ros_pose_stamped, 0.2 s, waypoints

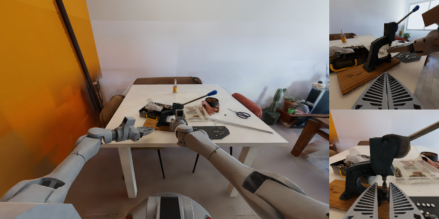R 533 -46 77, 93 4 -37, 5 -100 0, 30. L 450 107 57, 60 -74 -30, -78 -63 1, 0. Base. Camera -241 24 573, 88 1 -47, 1 -100 1
right_pose: {position: {x: 0.5333, y: -0.0463, z: 0.0773}, orientation: {x: -0.826, y: -0.021, z: -0.563, w: 0.013}}
right_gripper: {position: 0.0305}
left_pose: {position: {x: 0.4495, y: 0.1073, z: 0.0569}, orientation: {x: 0.729, y: -0.345, z: 0.532, w: 0.257}}
left_gripper: {position: 0.0000}
base: {forward: 0.0000, left: 0.0000, turn_left: 0.000}

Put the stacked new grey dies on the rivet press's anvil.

right_pose: {position: {x: 0.5146, y: -0.0473, z: 0.0803}, orientation: {x: -0.825, y: -0.022, z: -0.564, w: 0.012}}
right_gripper: {position: 0.0316}
left_pose: {position: {x: 0.4495, y: 0.1073, z: 0.0568}, orientation: {x: 0.730, y: -0.345, z: 0.531, w: 0.257}}
